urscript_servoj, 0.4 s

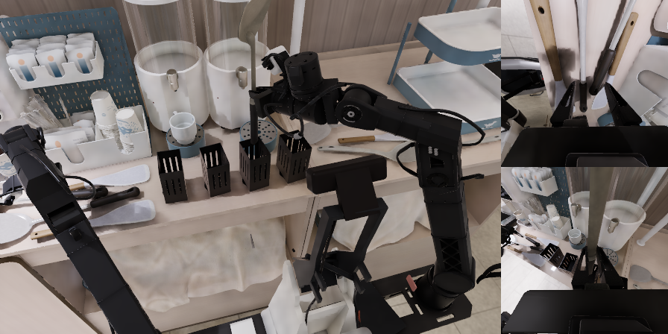R joints 50 117 -120 23 -24 8, 396 20 323, 86 39 -32, 41 -91 0, 16. L joints 26 138 -133 71 -6 -70, 428 516 77, 24 2 -97, 97 7 24, 49. Camera -203 197 769, 65 -18 -74, -26 -96 0
servoj([0.8640, 2.0497, -2.1028, 0.4052, -0.4166, 0.1347]) # right
rq_move(214) # right
servoj([0.4530, 2.4149, -2.3265, 1.2413, -0.1101, -1.2173]) # left
rq_move(131) # left

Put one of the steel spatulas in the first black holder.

servoj([0.8430, 2.0047, -1.8949, 0.2345, -0.3885, 0.1549]) # right
rq_move(255) # right
servoj([0.4410, 2.4488, -2.3418, 1.2645, -0.0990, -1.2431]) # left
rq_move(145) # left
